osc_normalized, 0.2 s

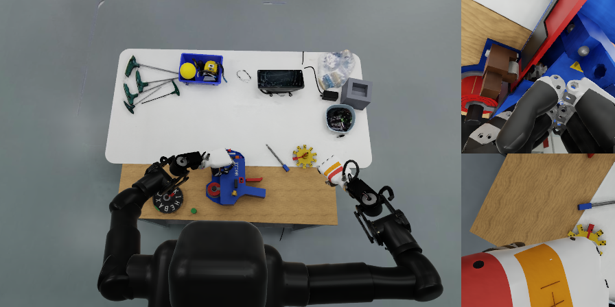R 344 -369 188, -11 18 -98, 86 51 0, 32, tips -41 125 185, -43 178 202, -46 125 145, -65 132 133, -87 137 128. L 383 0 61, -35 -33 -87, 56 -82 9, 23, tips 36 109 196, 39 167 208, 41 119 149, 61 124 139, 84 127 136. Camera 79 -25 1306, 29 1 -96, 4 -100 0

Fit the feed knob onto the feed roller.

[0.000, 0.000, 0.000, 0.000, 0.000, 0.000, 0.20, 0.000, 0.000, 0.000, 0.000, 0.000, 0.000, 0.000, 0.000, 0.000, 0.000, 0.000, 0.000, 0.000, 0.000, 0.000, 0.000, 0.000, 0.000, -0.002, 0.004, -0.002, 0.35, 0.000, 0.000, 0.000, 0.000, 0.000, 0.000, 0.000, 0.000, 0.000, 0.000, 0.000, 0.000, 0.000, 0.000, 0.000]
